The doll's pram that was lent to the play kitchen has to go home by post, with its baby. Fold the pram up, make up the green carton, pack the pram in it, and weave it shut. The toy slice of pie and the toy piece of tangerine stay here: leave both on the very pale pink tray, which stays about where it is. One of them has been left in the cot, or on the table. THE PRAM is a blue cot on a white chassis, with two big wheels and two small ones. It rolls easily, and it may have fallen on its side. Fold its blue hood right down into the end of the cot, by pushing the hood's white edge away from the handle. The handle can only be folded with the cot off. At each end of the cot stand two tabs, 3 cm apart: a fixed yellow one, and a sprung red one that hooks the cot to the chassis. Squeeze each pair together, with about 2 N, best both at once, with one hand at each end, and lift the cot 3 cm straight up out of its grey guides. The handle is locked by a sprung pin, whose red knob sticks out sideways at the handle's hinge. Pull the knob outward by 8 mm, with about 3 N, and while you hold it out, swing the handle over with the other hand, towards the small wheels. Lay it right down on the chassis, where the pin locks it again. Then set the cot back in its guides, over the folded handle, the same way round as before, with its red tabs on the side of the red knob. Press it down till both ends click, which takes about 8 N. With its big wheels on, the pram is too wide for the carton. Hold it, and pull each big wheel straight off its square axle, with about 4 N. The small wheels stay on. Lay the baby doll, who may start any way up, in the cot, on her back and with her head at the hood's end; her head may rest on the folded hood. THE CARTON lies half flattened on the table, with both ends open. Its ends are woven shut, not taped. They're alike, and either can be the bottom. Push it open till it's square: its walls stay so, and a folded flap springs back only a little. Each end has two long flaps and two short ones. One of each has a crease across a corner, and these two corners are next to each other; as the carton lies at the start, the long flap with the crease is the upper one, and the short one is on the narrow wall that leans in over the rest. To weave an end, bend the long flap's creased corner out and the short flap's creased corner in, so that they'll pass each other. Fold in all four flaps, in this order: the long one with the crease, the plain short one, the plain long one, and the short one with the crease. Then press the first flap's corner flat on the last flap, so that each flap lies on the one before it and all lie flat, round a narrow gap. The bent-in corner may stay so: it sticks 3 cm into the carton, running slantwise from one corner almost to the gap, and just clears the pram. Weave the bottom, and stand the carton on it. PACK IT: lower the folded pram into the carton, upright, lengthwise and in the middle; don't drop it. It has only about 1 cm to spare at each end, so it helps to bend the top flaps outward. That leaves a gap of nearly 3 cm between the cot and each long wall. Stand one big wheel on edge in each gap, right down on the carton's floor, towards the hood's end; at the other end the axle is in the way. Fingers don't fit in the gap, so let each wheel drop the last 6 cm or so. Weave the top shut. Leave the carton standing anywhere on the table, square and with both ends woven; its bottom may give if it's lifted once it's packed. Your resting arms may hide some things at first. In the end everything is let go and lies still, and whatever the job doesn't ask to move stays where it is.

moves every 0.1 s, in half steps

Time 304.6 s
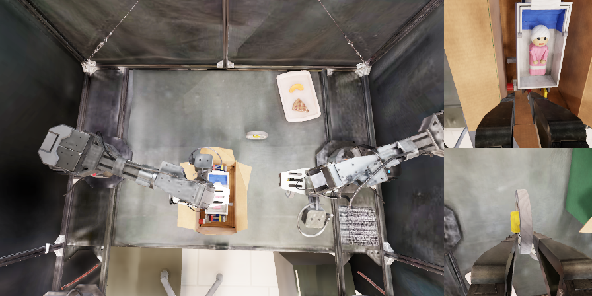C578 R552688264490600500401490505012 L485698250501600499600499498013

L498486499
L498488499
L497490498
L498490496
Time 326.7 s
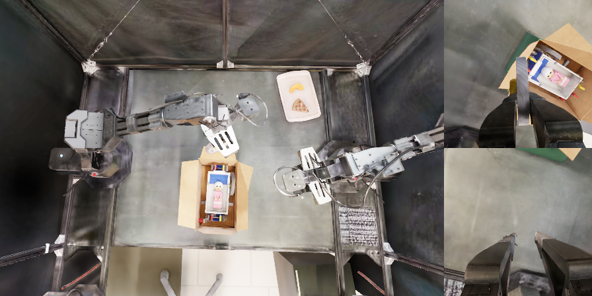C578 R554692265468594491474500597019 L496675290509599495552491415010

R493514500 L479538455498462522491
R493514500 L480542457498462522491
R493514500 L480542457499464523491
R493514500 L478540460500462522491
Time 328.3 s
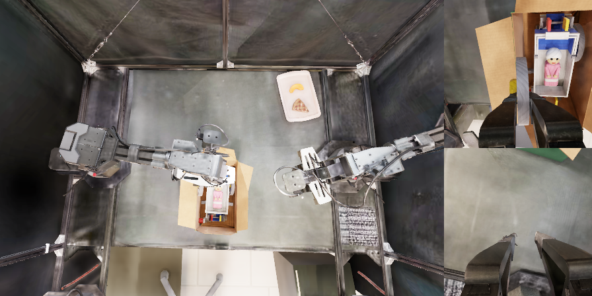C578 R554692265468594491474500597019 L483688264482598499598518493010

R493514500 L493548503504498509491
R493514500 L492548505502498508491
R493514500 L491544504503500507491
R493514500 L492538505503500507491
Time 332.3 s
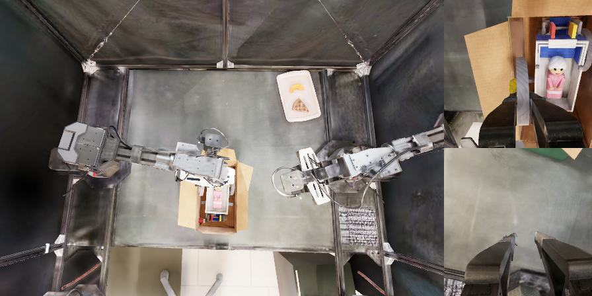C578 R554693265470595492474500597019 L483698265480598500598520493009

R492504502 L498570522503500514491
R490504501 L495574516501500513491
R490504501 L491578513503500514491
R492502502 L490578512501500513491
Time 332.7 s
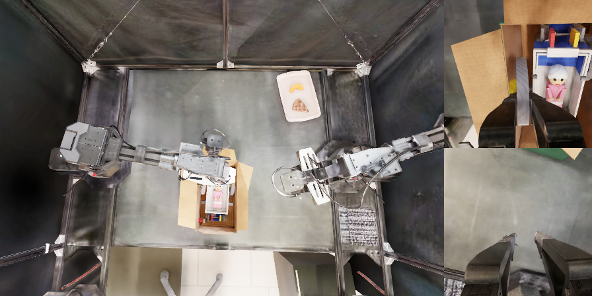C578 R554693265470595492474500597019 L483705266479598500598520493009

R492504502 L488576511501500506491
R492504502 L488572511503500499491
R490502501 L486568510501500491491
R492502502 L483564508501502487491
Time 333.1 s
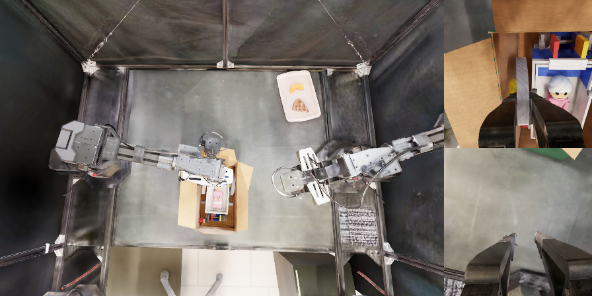C578 R554693265470595492474500597019 L483714266485599499599515493009

R490504501 L482548505502502494491
R490504501 L485534505
R492502502 L485524505503502507491
R492504502 L488522504503502507491
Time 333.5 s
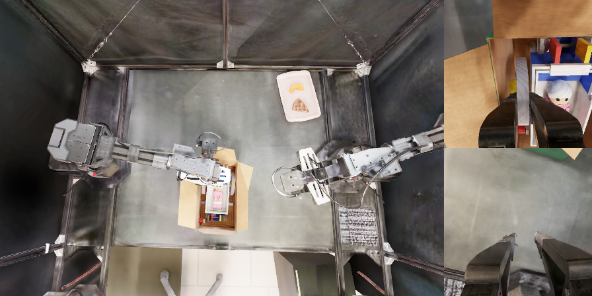C578 R554693265470595492474500597019 L483717267490599499599510493009

R490504501 L486522503502502508514
R490504501 L486522503502502508509
R492502502 L485522505502502508506
R492504502 L487522506502502508500
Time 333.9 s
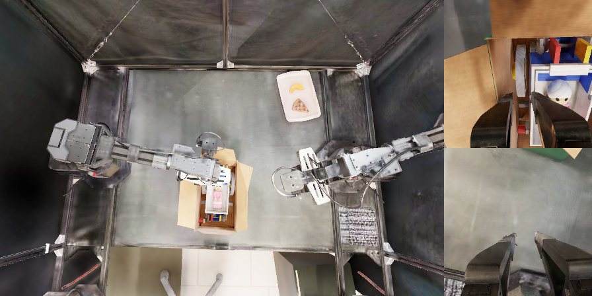C578 R554693265470595492474500597019 L483717267490600499599510493018

R492504502 L485522505502502508500
R492504502 L485522505502502508500
R490504501 L486520503502502508500
R492502502 L486522503502502508500
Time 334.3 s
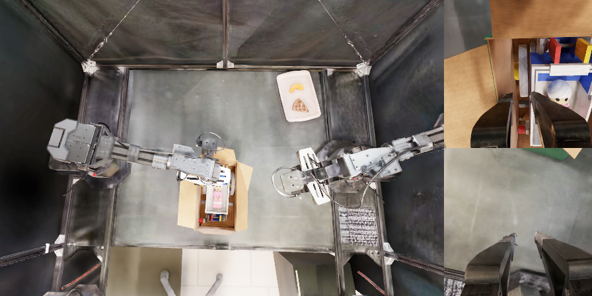C578 R554693265470595492474500597019 L483717267490600499599510493018

R490504501 L485522505502502508500
R490504501 L485520505502502508500
R490502501 L491488504501502506500
R492504502 L496458502
R492502502 L498434503
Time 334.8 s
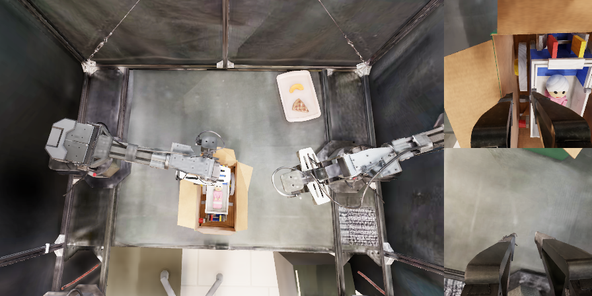C578 R554693265470595492474500597019 L483711267490599499599510493018

R492504502 L497432501
R490504501 L496434502
R490502501 L497434501
R492502502 L496462502
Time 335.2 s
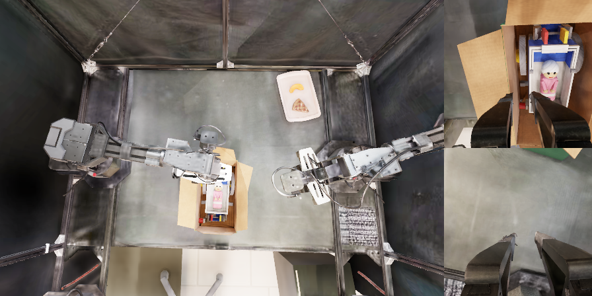C578 R554693265470595492474500597019 L483697267490600499599510493018

R490504501 L496490502
R490504501 L496512502501500506500
R490502501 L495518504503500507500
R490502501 L498520503501500506500
R492504502 L498518503501500506500
R492504502 L496520502501500506500
R490502501 L496518502501500506500
R490504501 L495518504501500506500
R492504502 L496518502501500506500
R492502502 L495518504502500508500
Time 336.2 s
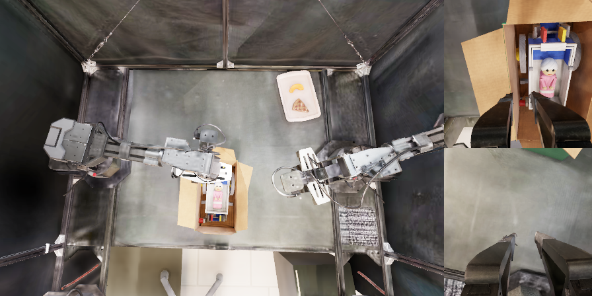C578 R554693265470595492474500597019 L483695267490600499599510493018

R492504502 L493518503502500508500
R492504502 L496518502501500506500
R492504502 L496518502
R492504502 L498520503501500506500
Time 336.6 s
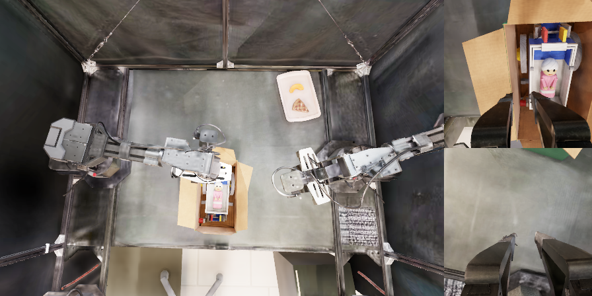C578 R554693265470595492474500597019 L483695267490600499599510493018

R490504501 L495518504501500506500
R493504500 L495518504503500507500
R490504501 L495518504501500506500
R492502502 L495518504502500508500
R492504502 L496518502502500508500
R492502502 L496518502501502506500
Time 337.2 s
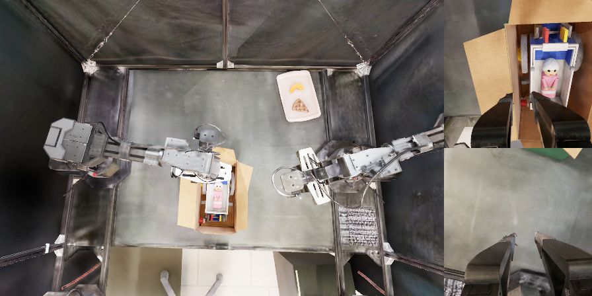C578 R554693265470595492474500597019 L483695267490599499599510493018

R492502502 L499518502
R490504501 L498520503
R492502502 L496520502501500506500
R492502502 L496518502501500506500
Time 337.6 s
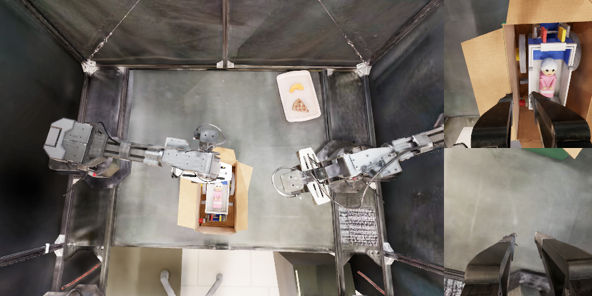C578 R554693265470595492474500597019 L483695267490600499599509493018

R492504502 L493518503502500508500
R490504501 L495518504502500508500
R490504501 L495518504501500506500
R493502500 L496518502501500506500
R493500500 L496518502501500506500
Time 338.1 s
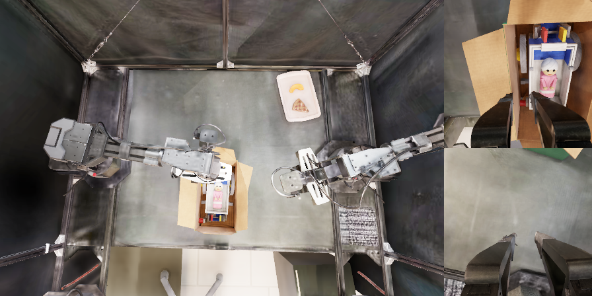C578 R553693265470595492474500597019 L483695267490600499599510493018

R493500500 L496520502501500506500
R494502501 L498518503501500506500
R493502503 L496518502501500506500
R494502501 L496518502501500506500
R494502501 L490518486500518504500
R494500501 L483518470499534502500
R494502501 L479516458498544499500
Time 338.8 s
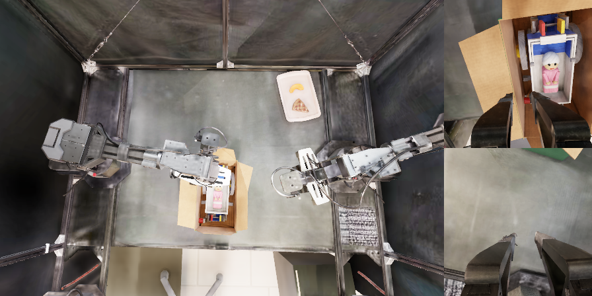C578 R553693265470595492474500597019 L482695264492600499598508481018

R494502501 L480516457498546499500
R470494514500504504492 L481516467498542499500
R443486530498506506492 L482518472498536499500
R431482537497508508500 L486518477500530500500
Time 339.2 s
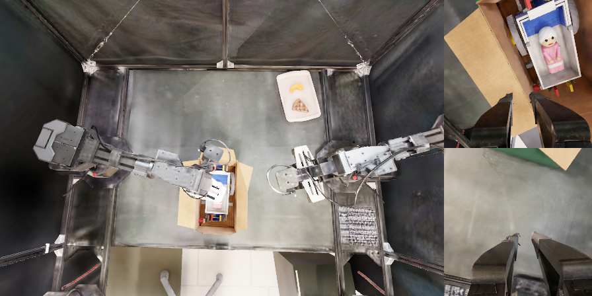C578 R548691267467594492476500597012 L480695258496600499590503457018

R428486542498510506500 L485518476500530500500
R425488542498508506500 L482518476500532500500
R430490543500506504500 L483516478500532500500
R432492547498508503488 L485516476500532500500
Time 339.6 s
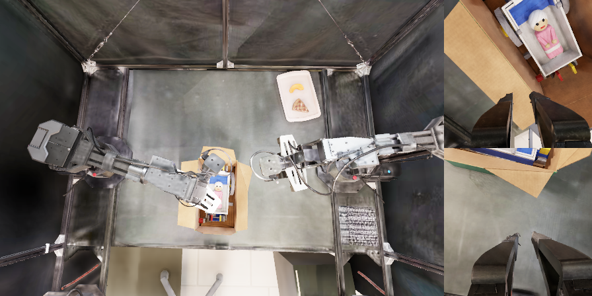C578 R537689274464593493480500598007 L478695253499600498581499441018

R432492551498508506488 L483518478502532501500
R436494552498508506500 L483520478502530501500
R460496534 L481518474501534498500
R480498516 L478518472502540497500
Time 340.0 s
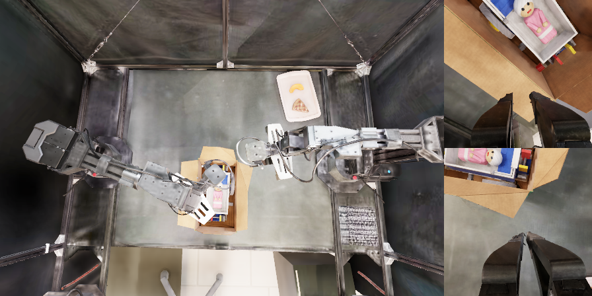C578 R529688281462592494484500599000 L476694248502600497567496426018

R489498502 L477518469502546497500
R493500500 L478518467502546497500
R494500501 L477518469502546497500
R493500503 L477518469502546497500
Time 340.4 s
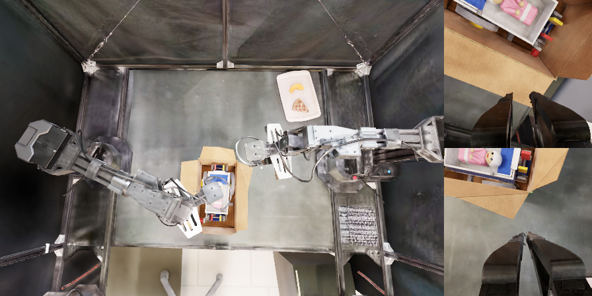C578 R528688281462592494484500599000 L472694242506600495543492410018

R494500501 L477520469503544495500
R494500501 L476520468503544495500
R494500501 L474518469503546495500
R494498501 L474520469503546495500
